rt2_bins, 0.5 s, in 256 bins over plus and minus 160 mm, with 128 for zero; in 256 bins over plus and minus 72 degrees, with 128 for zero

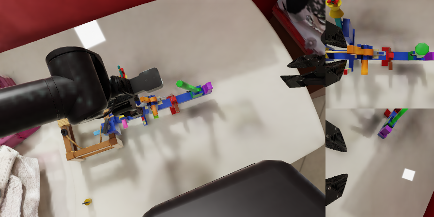R 316 -432 241, 40 28 -87, 57 -82 0, 43. L 383 39 197, 8 -26 -96, -100 -1 -8, 25. Camera 168 29 942, 23 -8 -97, -33 -94 0

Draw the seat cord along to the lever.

0 128 128 128 128 128 128 137 128 117 160 126 130 128 186
